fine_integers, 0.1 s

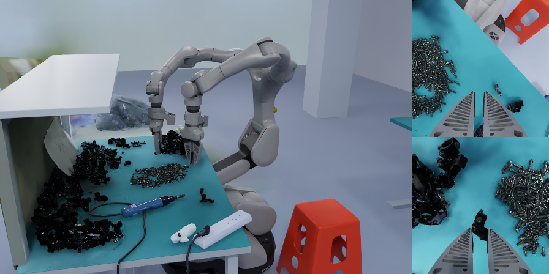R 562 -84 63, 0 0 -100, 45 89 0, 32. L 488 271 130, 1 -1 -100, -58 81 -1, 18. Camera 987 1732 810, -34 -88 -34, -93 36 0
56154,-8358,6260,7325,30524,-67,3175,48775,27125,12968,-9578,29859,-164,1840

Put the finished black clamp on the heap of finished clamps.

56106,-8351,6491,7339,30502,-41,0,48779,27131,12969,-9580,29857,-179,1939
